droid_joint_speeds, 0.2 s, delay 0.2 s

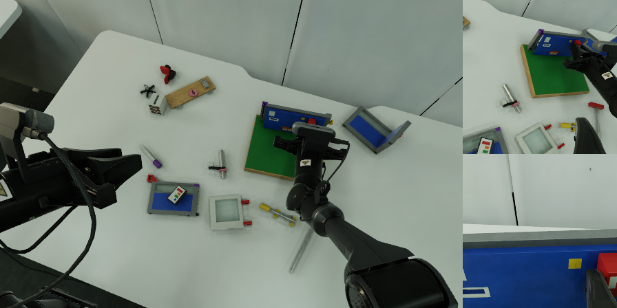R joints 29 140 -81 41 -42 -26, 558 -77 87, 94 8 -32, 9 -100 0, 18. L joints -15 51 -49 -19 38 -10, 264 188 361, 72 -41 -56, -15 -88 45, 37. Camera 164 -1 733, 38 13 -92, 31 -95 0

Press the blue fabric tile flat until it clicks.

[0.01, -0.03, 0.04, 0.01, -0.01, 0.00, 0.74, 0.00, 0.00, 0.00, 0.00, 0.00, 0.00, 0.62]
